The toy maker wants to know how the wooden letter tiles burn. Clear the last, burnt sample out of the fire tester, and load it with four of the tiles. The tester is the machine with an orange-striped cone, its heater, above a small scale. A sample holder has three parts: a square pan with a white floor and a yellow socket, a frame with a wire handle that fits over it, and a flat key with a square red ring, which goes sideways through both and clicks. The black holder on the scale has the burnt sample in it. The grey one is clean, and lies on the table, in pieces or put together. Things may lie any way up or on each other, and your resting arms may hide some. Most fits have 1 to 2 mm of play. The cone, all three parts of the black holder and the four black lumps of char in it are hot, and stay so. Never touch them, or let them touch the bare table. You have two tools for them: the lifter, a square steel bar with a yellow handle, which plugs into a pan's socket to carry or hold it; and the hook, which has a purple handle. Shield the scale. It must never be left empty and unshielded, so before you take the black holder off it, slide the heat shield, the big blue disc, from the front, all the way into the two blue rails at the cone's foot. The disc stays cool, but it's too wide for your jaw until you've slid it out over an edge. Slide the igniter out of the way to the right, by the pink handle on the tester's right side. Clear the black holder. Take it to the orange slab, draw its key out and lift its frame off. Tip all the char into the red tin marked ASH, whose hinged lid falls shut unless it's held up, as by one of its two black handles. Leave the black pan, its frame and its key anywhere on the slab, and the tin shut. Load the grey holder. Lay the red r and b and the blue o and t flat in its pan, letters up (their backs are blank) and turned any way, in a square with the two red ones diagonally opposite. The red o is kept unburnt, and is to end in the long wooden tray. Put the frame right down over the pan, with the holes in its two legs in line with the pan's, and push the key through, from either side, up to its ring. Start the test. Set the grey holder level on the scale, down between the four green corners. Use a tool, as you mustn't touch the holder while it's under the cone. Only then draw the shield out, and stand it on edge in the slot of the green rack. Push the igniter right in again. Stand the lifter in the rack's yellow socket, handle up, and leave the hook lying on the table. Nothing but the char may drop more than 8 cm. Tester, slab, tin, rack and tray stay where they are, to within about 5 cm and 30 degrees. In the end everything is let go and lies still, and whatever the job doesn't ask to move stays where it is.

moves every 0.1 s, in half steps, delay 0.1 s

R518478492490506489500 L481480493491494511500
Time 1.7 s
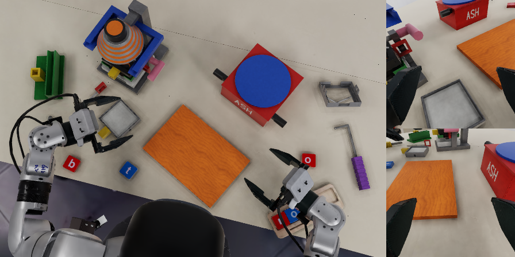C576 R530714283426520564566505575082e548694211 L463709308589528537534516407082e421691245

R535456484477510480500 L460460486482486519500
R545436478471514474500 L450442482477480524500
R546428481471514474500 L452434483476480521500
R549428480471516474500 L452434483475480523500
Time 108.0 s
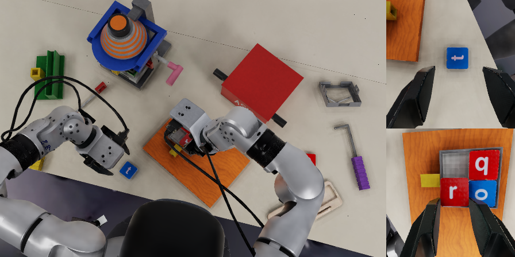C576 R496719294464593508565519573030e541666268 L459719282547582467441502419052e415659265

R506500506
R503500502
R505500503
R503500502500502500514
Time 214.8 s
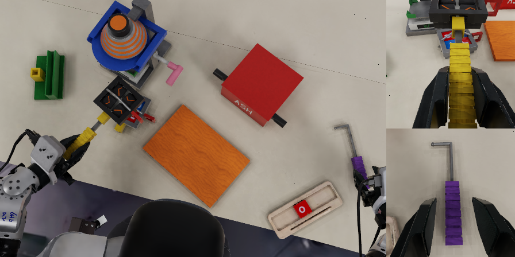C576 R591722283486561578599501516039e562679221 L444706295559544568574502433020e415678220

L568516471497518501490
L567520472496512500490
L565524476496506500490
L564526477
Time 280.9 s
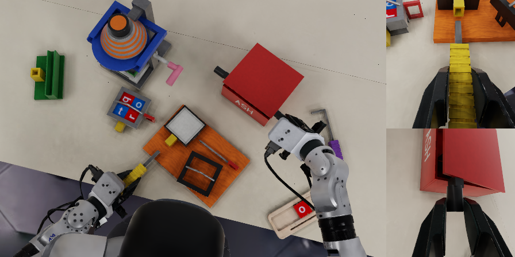C576 R546713308468562572555451567017e561680230 L467723279559550564573501432020e414677221

R493520500
R493518500
R493512500
R493506500
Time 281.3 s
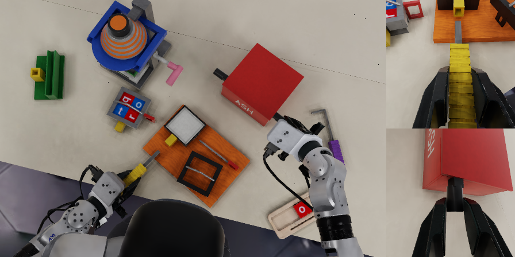C576 R546716308468562571555451567017e561681230 L467723279559550564573501432020e414677221

R493504500502498504516
R493504500501498505516
R494504499500500504511
R492504498
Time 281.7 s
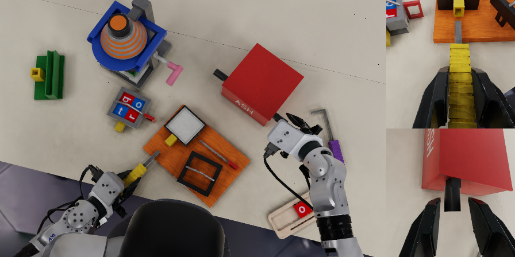C576 R546716309468562572555450567031e561681230 L467723279559550564573501432020e414677221

R492502498
R494500499
R496500500
hold
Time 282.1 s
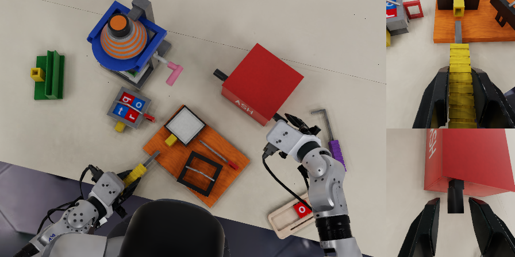C576 R545717308468562572556451567031e561682230 L467723279559550564573501432020e414677221

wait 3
R505488487 L494478494
R512478475 L487454490
R514470469 L463458499501486498490
R513466473 L440476516502472497490
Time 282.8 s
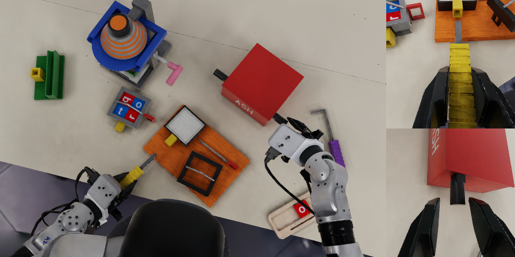C576 R547715305468562571556451567032e561680227 L465720277558552563573502431020e413673219

R509472480 L438490522504472498490
R503482490 L438500522503474499490
R501488498 L445504519501476498490
R503494499 L449506516501476498490
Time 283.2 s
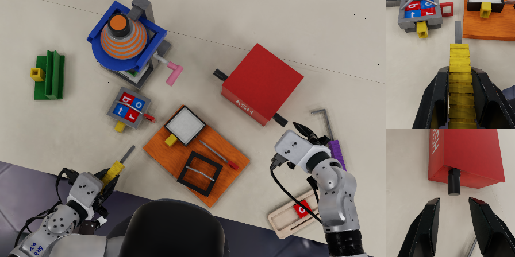C576 R548712302468562572556451567032e563677224 L454718280547550572582504444020e413669215

R503498499 L455506513500480500490
L463504511498484499490
L475508511498488499490
L486510512499490497490
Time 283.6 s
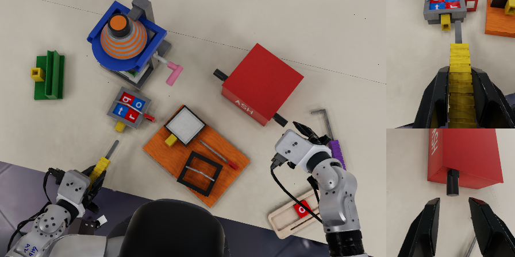C576 R548711302468561572556451567032e563677224 L447719282540551577588504452020e414669214

L492512514501492498490
L495514513498494499490
L493516512497494501490
L493516512497494501490
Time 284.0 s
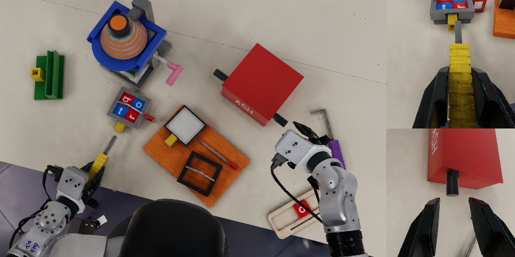C576 R548711302467561572556451567032e563677224 L446720285538549578589504455020e414671215

L494512506497494498490
L496508502
L497504501
hold
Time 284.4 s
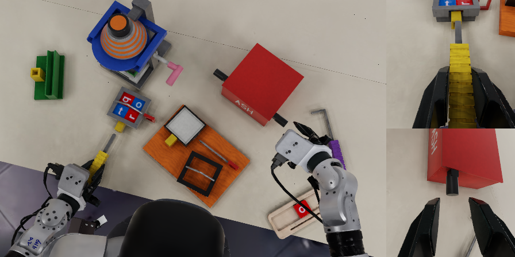C576 R548711302468561572556451567032e563677224 L446722286536550579590503456020e414673216

hold
hold
L499508502
L501514503
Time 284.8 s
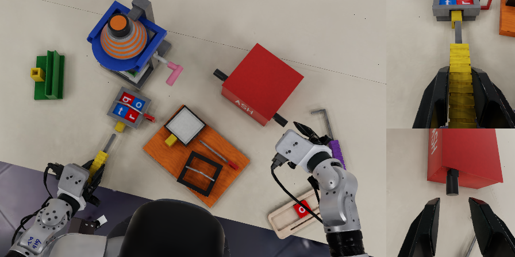C576 R548711302468562572556451567032e563677224 L446722286536550579590502457020e414673216

L500512500499498502490
L503510499
L503510502499498502490
L506510506
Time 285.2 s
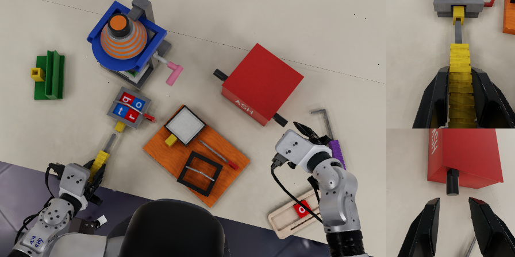C576 R548711302468562572556451567032e563677224 L446724286535551579591501459020e415675216

L503508506
L502506504
hold
hold
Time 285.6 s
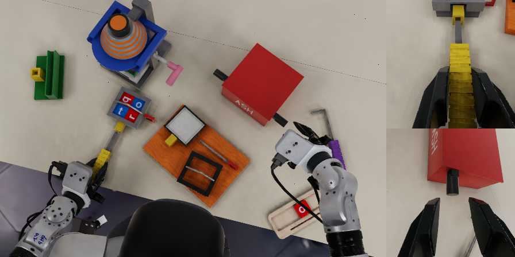C576 R548711302468562572556451567032e563677224 L447725287535551579591501459020e415676217

hold
hold
L499500502503502502490
L501500503
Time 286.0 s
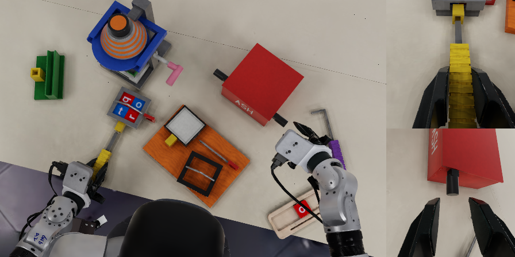C576 R548711302468562572556451567032e563677224 L447726287534551579591501459020e415676217

hold
hold
L501498505
L504498509
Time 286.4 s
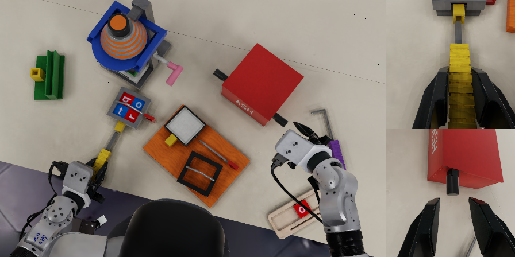C576 R548711302468562572556451567032e563677224 L447726288534551579591502459020e415677217

L504500509
L504502509
L504502509
L504502509
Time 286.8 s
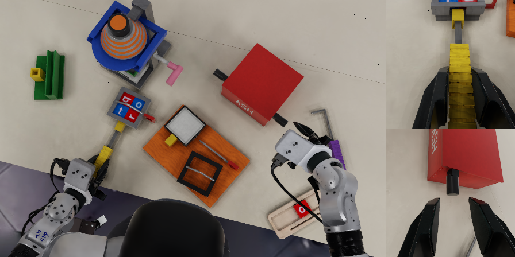C576 R548711302468562572556451567032e563677224 L448725290535550579591503458020e415678219

L503502506
hold
hold
hold
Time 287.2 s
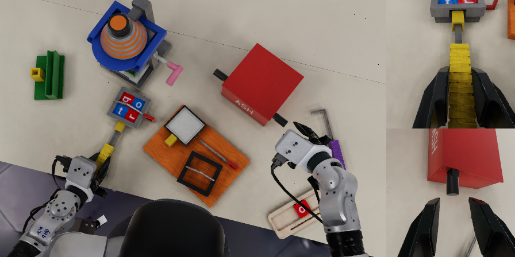C576 R548711302468562572556451567032e563677224 L448725291535550579591504458020e415679220

hold
L502500504
L504500509
L506500510
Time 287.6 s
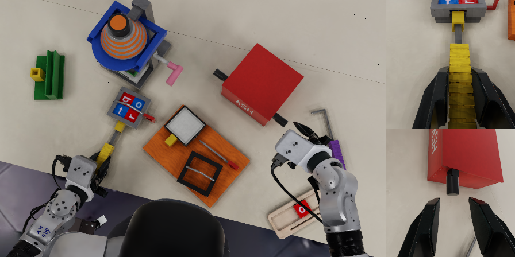C576 R548711302468562572556451567032e563677224 L448725291535550579591503458020e415679220

L507500511
L506500513
L506502513
L503502506
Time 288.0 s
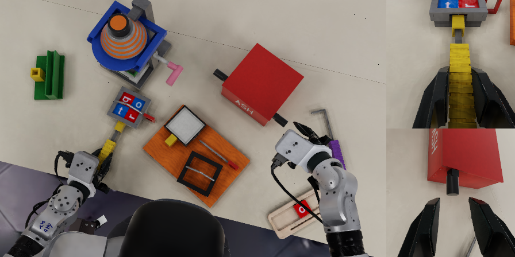C576 R548711302468562572556451567032e563677224 L449725293535550579591503458020e415680222

hold
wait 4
L498492499504500498490
L498482499506500497490
L499472502512500495490
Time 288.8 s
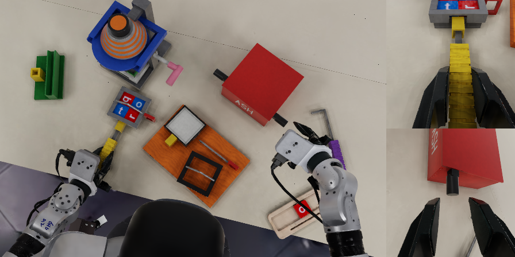C576 R548711302468562572556451567032e563677224 L450725294535550579591503458020e415680222

L504466505515500495490
L505472508512500495490
L505478508509500496490
L504486505506502497490
